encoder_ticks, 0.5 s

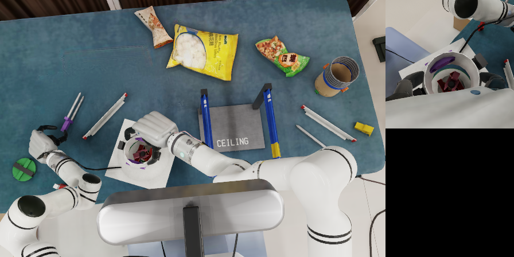R joints 106 -67 3 -107 -10 36 -11, 357 120 235, -39 52 -76, 80 60 -1, 82, tips -1 83 135, -11 155 147, -18 69 92, -34 75 80, -50 77 69. L joints -57 -92 -5 -71 -19 73 1, 491 406 47, 65 -35 -67, 47 88 0, 26, tips -2 98 118, 17 123 146, 21 69 88, 37 74 78, 53 78 69. Camera 199 -6 1119, 22 -3 -97, -11 -99 0
3257,1285,2079,834,1931,2463,1928,82,-1,83,135,-11,155,147,-18,69,92,-34,75,80,-50,77,69,1399,1003,1996,1241,1834,2882,2055,26,-2,98,118,17,123,146,21,69,88,37,74,78,53,78,69

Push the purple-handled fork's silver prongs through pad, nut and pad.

3215,1209,2074,864,1888,2511,1924,35,-1,83,135,-11,154,147,-18,69,92,-34,75,80,-50,77,69,1386,948,1989,1345,1822,2840,2081,32,-2,98,117,17,123,146,20,69,88,37,74,78,53,78,69
